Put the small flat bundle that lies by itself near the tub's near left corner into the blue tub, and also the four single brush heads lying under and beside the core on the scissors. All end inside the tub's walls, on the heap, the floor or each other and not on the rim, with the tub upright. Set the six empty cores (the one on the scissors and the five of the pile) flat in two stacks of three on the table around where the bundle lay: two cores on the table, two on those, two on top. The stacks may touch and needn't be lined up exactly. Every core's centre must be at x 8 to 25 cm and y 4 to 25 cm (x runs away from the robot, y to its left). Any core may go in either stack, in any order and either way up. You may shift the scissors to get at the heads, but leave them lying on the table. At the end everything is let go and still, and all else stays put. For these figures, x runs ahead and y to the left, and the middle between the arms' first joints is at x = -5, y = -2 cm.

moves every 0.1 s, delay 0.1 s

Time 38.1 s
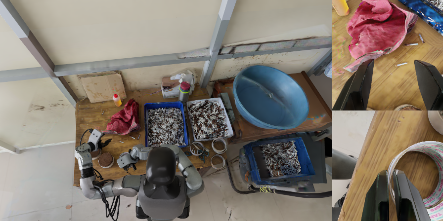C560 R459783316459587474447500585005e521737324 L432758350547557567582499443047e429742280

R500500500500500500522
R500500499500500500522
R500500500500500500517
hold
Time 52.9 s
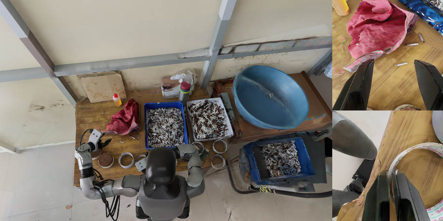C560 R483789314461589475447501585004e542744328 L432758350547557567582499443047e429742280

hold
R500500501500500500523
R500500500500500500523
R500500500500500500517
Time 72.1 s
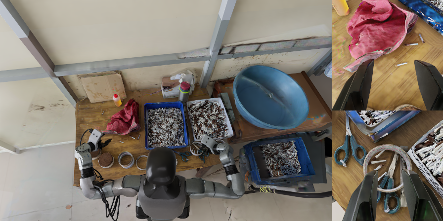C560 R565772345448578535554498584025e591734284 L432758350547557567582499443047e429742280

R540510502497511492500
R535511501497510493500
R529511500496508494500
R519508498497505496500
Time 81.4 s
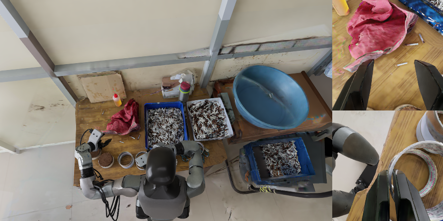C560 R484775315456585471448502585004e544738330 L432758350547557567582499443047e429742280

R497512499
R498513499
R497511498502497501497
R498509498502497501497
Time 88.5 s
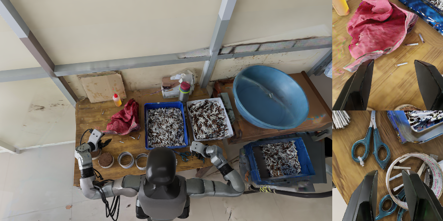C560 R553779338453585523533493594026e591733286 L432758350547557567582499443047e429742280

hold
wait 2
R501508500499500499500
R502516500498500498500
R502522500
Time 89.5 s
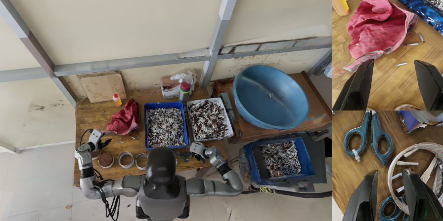C560 R554787338455587521534495594026e591736287 L432758350547557567582499443047e429742280

R498502501500500500475
R498500501500500500487
hold
hold
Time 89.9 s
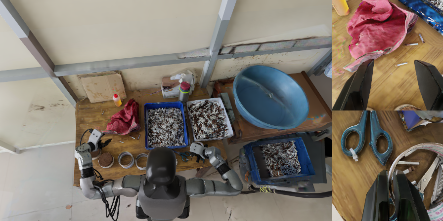C560 R555788338456587521534494594004e591737287 L432758350547557567582499443047e429742280

R498500500
R498488500
R498476500
R499459500
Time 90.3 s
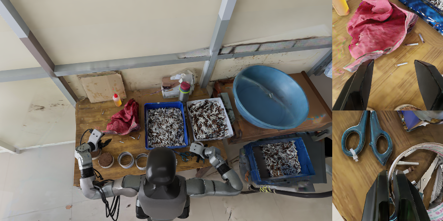C560 R554787339456587521534494594004e591736287 L432758350547557567582499443047e429742280

R499451500
R499464500
R497482501
R499495500
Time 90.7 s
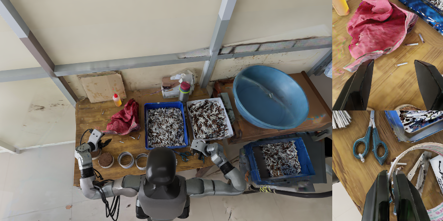C560 R554774339456587522534494594004e592729287 L432758350547557567582499443047e429742280

R500498501
R500498501
R500498501
hold
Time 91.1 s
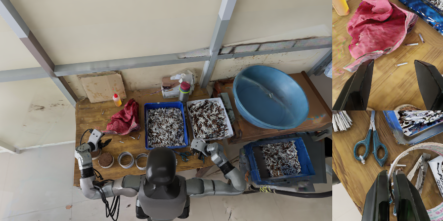C560 R554773339455587522534494594004e592729288 L432758350547557567582499443047e429742280

hold
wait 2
R491491499502497505497
R482483498504494509497
R470478497506490514497
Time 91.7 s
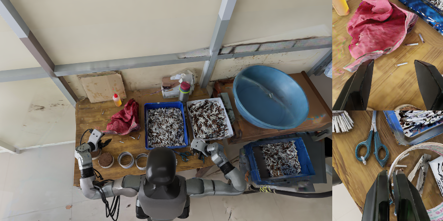C560 R553772338453586522533494594004e592729287 L432758350547557567582499443047e429742280

R462478496506488517497
R458483495505487518497
R457486494504488518497
R457494491502488516497
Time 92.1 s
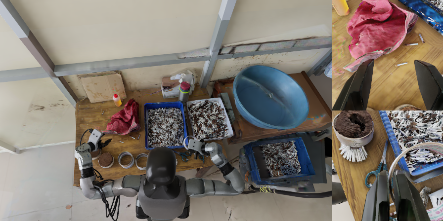C560 R541764338435573520522493597004e591733288 L432758350547557567582499443047e429742280

R458497490501489514497
R458500488500487510497
R457502486498486507497
R458505483497486502497
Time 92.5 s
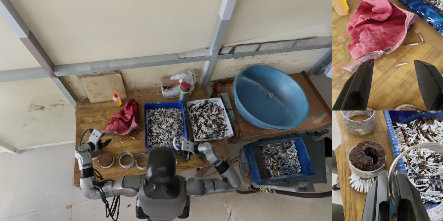C560 R527762335422562512509492599004e589739294 L432758350547557567582499443047e429742280

R459507481496486498497
R460508479496485494497
R461509478496484491497
R463511476496484488497
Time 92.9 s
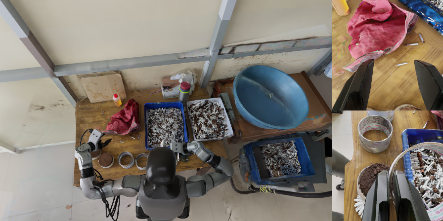C560 R512761331422563499492491599004e583741307 L432758350547557567582499443047e429742280

R465512476497484486497
R466513476498485484497
R467513478499485483497
R468512481500486482497
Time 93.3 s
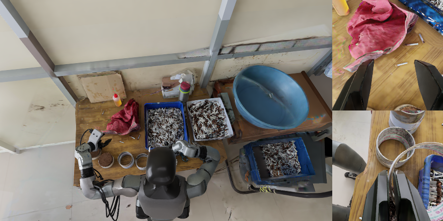C560 R498763323433573484471494595004e568739323 L432758350547557567582499443047e429742280

R469511482502486482497
R481509489501491487497
R484514492502493489497
R485516493502494491497
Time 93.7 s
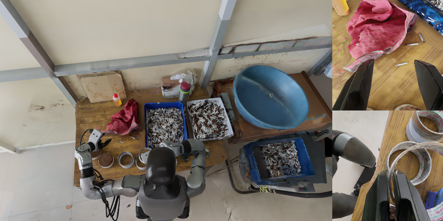C560 R488765317449583476456499590004e549734331 L432758350547557567582499443047e429742280

R481515492504492492497e472486503
R488516497503495495497e484490501
R494516497501497497497
R496516496
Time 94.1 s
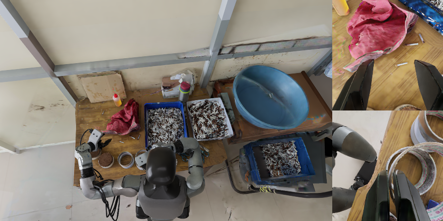C560 R484770316458587476450500587004e542731332 L432758350547557567582499443047e429742280

R497512496
R497509498
R497508499
R496507499
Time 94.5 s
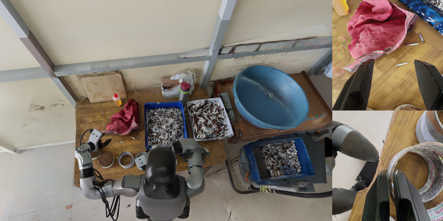C560 R484774315459587475450502587004e542733332 L432758350547557567582499443047e429742280

R496507499502498500497
R497507498502497500497
R497505498
R497503498
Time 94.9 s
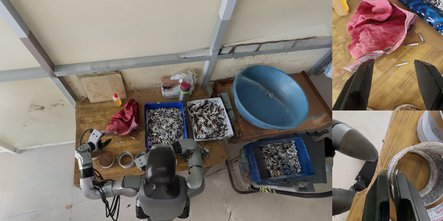C560 R483776315459588475450501586004e542734331 L432758350547557567582499443047e429742280

R497501499
R498501499
R498500499
R498500498
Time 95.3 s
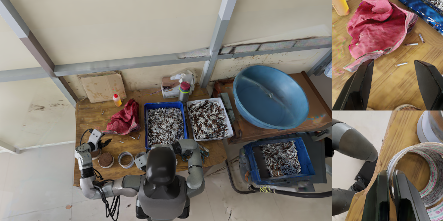C560 R483777315459588475449501586004e542734331 L432758350547557567582499443047e429742280

hold
hold
hold
hold
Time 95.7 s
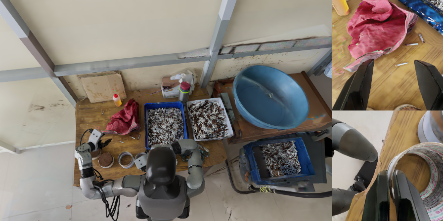C560 R483777314459588475448501586004e542734331 L432758350547557567582499443047e429742280

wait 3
R500500500500500500523
R500500500500500500523
R500500500500500500517
hold
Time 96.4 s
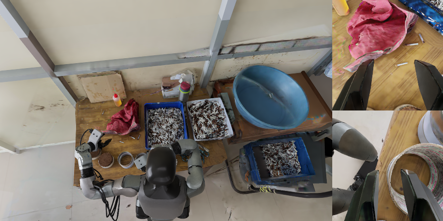C560 R483777314459588475448500586024e541734331 L432758350547557567582499443047e429742280

hold
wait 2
R501485501501498498500
R503470501502496496500
R516471504502494495491
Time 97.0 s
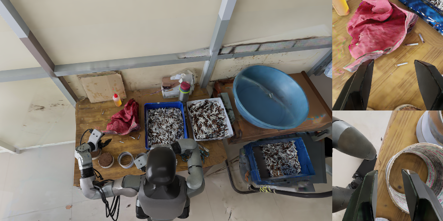C560 R483774315461589477447499584026e542732332 L432758350547557567582499443047e429742280

R529483508501495495491
R537494513501495495494
R537498513502493495500
R536500516503493496500
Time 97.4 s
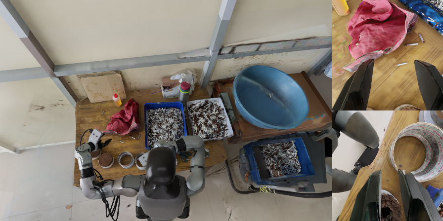C560 R492768319468592477442500581017e548723332 L432758350547557567582499443047e429742280

R536502517503492496500
R535503518503492496500
R535503518503492495500
R536504517503491495500
